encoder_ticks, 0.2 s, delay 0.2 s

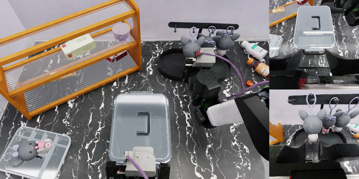R joints 22 124 57 66 21 3, 535 -155 93, 100 2 -2, 2 -100 -4, 31. L joints -89 93 65 -61 -64 -88, 141 25 137, 90 1 -43, 0 -100 -1, 87. Camera 4 0 705, 56 7 -83, 4 -100 -6
2302,3464,2700,2794,2284,2084,31,1033,3109,2787,1360,1315,1048,87

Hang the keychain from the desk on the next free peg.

2301,3477,2703,2805,2283,2085,28,1033,3109,2787,1360,1315,1048,88
